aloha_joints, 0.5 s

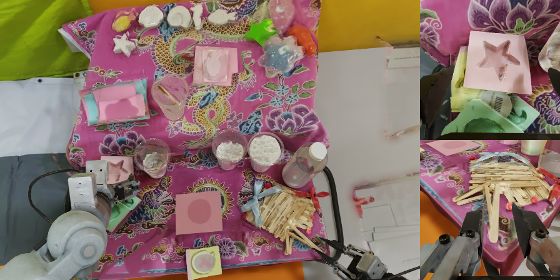R joints -92 68 52 78 14 28 -66, 259 -285 34, 63 69 -34, 74 -67 0, 27. L joints 53 -46 13 -112 -72 28 -51, 451 186 82, 62 -3 -78, -4 -100 0, 92. Camera 129 -19 1054, 38 -3 -93, -8 -100 0
[0.932, -0.802, 0.227, -1.951, -1.264, 0.487, -0.898, 1.00, -1.605, 1.193, 0.904, 1.365, 0.243, 0.491, -1.157, 0.30]

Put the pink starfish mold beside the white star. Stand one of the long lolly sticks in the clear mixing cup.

[0.883, -0.787, 0.295, -1.924, -1.288, 0.442, -0.905, 1.00, -1.592, 1.189, 0.890, 1.334, 0.241, 0.515, -1.162, 0.28]
